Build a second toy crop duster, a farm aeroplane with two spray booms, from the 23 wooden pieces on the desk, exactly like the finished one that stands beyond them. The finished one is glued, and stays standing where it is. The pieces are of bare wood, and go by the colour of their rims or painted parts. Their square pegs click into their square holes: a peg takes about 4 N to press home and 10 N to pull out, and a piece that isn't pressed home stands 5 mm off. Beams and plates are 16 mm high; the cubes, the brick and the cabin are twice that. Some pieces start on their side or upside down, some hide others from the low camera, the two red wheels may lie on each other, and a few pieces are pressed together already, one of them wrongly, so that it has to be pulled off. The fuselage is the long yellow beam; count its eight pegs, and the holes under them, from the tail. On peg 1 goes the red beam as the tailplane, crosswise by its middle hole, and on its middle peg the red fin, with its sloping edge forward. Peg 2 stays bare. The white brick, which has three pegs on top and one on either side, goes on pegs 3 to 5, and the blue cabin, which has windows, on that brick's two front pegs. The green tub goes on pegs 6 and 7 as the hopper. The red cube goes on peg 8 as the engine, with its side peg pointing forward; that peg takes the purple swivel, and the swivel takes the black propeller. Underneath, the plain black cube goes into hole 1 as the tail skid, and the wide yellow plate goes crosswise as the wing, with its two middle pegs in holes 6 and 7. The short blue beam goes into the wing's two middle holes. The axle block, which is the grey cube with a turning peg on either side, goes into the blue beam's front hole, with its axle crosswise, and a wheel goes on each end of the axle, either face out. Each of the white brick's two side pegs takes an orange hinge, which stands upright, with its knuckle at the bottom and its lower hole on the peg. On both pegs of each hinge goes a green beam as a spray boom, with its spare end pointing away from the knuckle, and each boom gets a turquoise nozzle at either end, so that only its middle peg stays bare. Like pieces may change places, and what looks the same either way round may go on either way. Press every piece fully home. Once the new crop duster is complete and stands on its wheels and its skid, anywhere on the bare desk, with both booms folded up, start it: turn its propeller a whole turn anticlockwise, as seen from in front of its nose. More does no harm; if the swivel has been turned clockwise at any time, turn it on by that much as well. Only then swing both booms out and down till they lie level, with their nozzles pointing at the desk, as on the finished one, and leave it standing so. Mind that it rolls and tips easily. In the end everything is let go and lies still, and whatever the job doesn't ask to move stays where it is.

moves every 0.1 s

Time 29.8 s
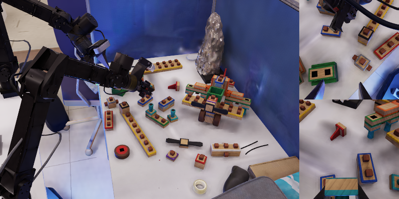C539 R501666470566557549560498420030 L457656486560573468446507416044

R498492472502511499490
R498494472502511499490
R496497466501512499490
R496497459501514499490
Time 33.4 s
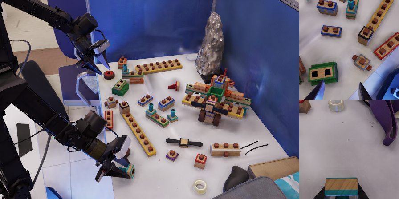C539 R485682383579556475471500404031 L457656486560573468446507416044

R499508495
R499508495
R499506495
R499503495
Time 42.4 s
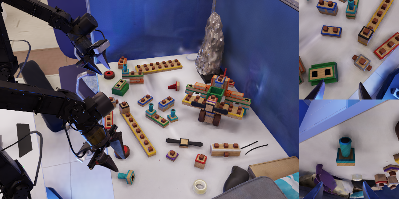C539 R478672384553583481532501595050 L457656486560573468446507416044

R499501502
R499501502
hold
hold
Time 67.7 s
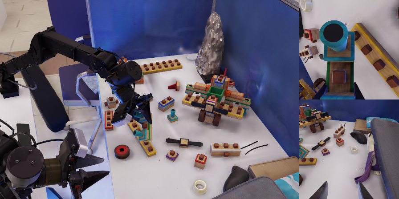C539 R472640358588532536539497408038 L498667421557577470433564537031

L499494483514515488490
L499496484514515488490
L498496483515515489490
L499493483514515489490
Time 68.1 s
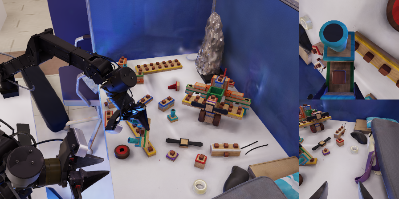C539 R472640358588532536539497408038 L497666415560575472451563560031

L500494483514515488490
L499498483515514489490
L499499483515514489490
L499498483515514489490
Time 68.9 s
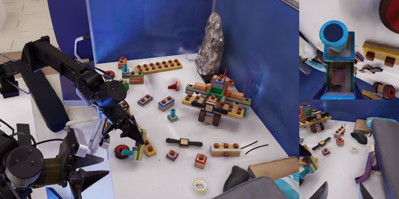C539 R472640358588532536539497408038 L494667402567569473492542590031

L500498482516513489490
L499499483516513489490
L498501484516513489490
L499501483516513489490
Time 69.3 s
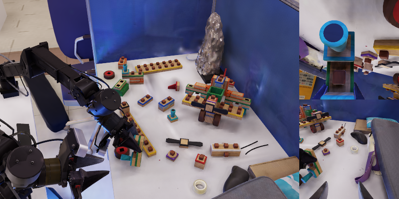C539 R472640358588532536539497408038 L493668395571566474513524596031

L500502483516512489490
L500502490511508493490
L500500492509506493490
L502497493508506493490
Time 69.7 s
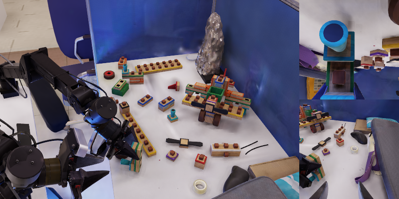C539 R472640358588532536539497408038 L492670391572564474525510596031

L502500492508506493490
L500502492507505495490
L501498495504503496490
L502498498502501497490
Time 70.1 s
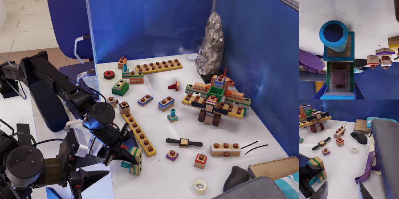C539 R472640358588532536539497408038 L491672388574563474532501595031

L503500500
L503503501
L502504501
L502500501
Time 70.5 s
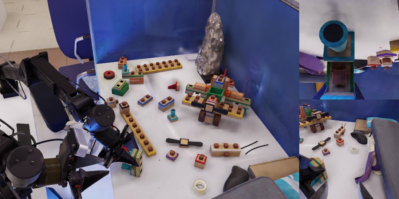C539 R472640358588532536539497408038 L492674388574562474532500595031

L502498502
L501498502
L501498502
L501498502
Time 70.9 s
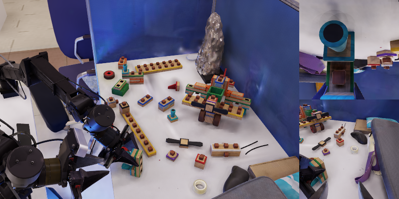C539 R472640358588532536539497408038 L492674388575561474532500595031

L501498502
L501498502
L501498502
L501498502
L501499502
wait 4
L500499499
hold
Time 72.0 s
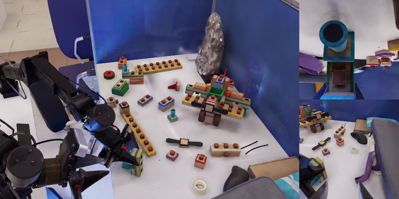C539 R472640358588532536539497408038 L492674388575562475532500595031

L500500498499500499490
L500501496
L500499496498501499515
L500499496499501499515
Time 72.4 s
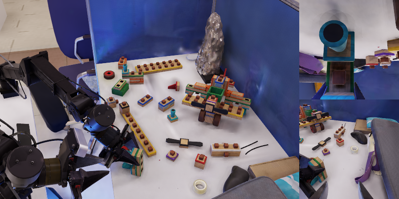C539 R472640358588532536539497408038 L492674388575561475532499595037

L499500496499501499513
L499499497
L499500497
L499497497
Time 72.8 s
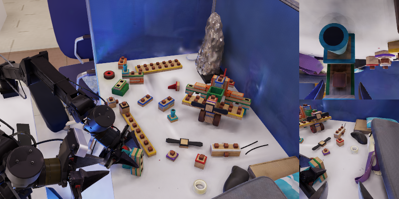C539 R472640358588532536539497408038 L492674388575561475532499595044

L499498497
L493492500
L487487502
L477476505
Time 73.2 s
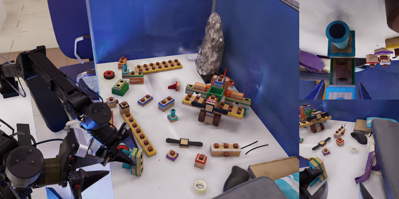C539 R472640358588532536539497408038 L488671389575561474533499594044

L470469508
L480478506
L494490503
L501505504
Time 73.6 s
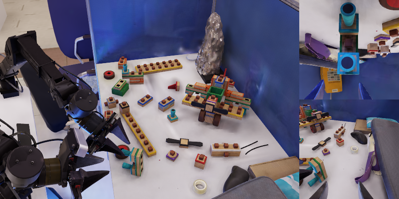C539 R472640358588532536539497408038 L482662390576559472534500594044

L501508505501498502500
L501506504
L501506503
L501505502
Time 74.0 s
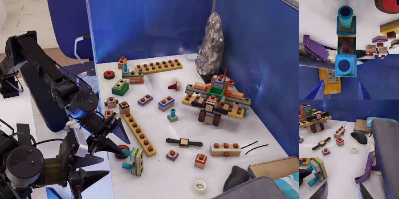C539 R472640358588532536539497408038 L482663390576560473533500594044

L501505501
L500504501
L500502500
hold
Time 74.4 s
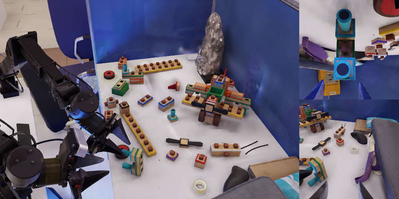C539 R472640358588532536539497408038 L482664391576560474532500595044

hold
R500478508496501498500
R500456517492502497500
R500466511494503498500
R500491500498505502500
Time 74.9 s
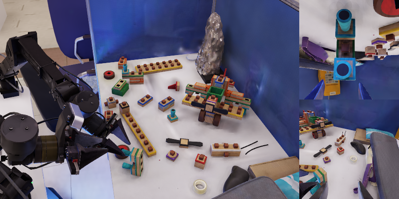C539 R472627363589530535540487409038 L482664391576560474532500595044

R500507496501504504500
R501503498
R501501498
R501501498
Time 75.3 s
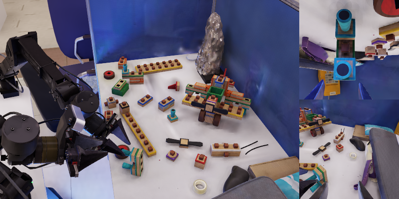C539 R472629363589533533538489408038 L482664391575560474532500595044

hold
hold
L500495500493496501500
L499489501486491502500
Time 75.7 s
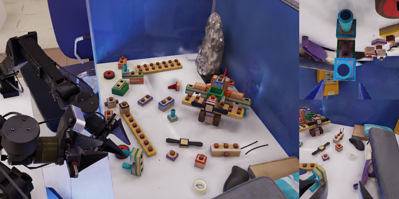C539 R472629362589533532537490408038 L482664391575560474529504596044

L499485501482488502500
L500478500480488501500
L500476499479488501500
L499479499478488501500
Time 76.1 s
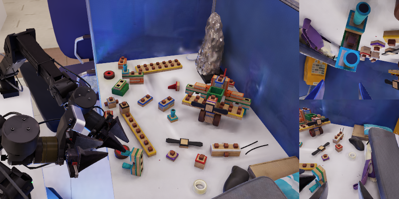C539 R472629362589533532537489408038 L482659391578557473514526596044

L499482500478488501500
L499484500478488501500
L500484500478488502500
L500485499478488502500
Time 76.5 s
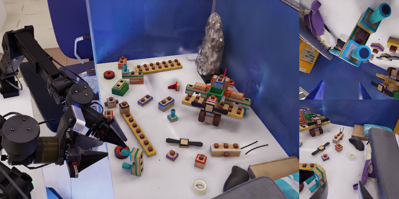C539 R472629362589533532537489408038 L482657392580553472498549587044

L499487500478489502500
L499488500478489501500
L499488499478489501500
L500487499477489501500
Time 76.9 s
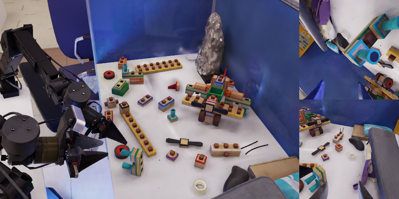C539 R472629362589533532537490408038 L482655392582549472485567572044

L499488499477490502500
L500488500477490502500
L500489500477490502500
L500490500476490501500
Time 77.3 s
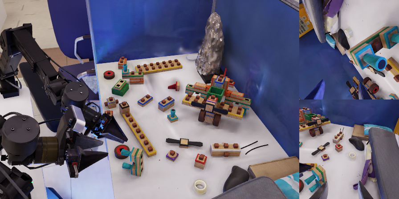C539 R472629362589533532537490408038 L482655392584545471473582550044

L499490499476490501505
L499490499476491502505
L499489499476491502500
L499489500476491502500
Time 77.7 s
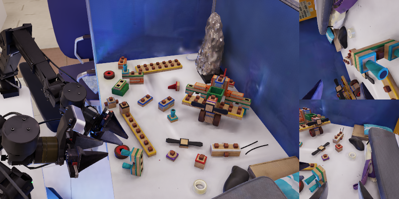C539 R472629362589533532537490408038 L481655392586541470465591524049

L499490500476491501500
L499490499476492501500
L500489499476492502500
L500489499476492502500
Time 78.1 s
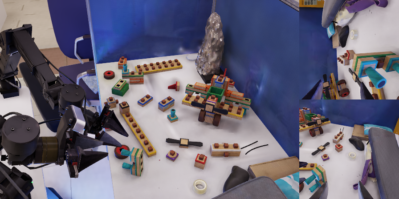C539 R472629362589533532537490408038 L481655392588537470460592496049

L499490500475492502500
L498491500475493501500
L499491500476493502500
L499490499476493502500
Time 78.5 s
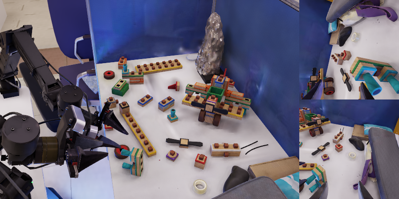C539 R472629362589533532537490408038 L481655393589533469458585468049

L499492499475493502500
L499494500475494502500
L499495500475494501500
L499497500476494502500
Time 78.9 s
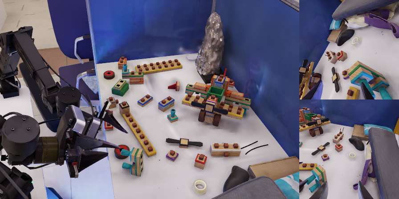C539 R472629362589533532537490408038 L480655393591528469459571442049

L499499500476494502500
L499503499476495502500
L499509499476495502500
L499512500476495503500
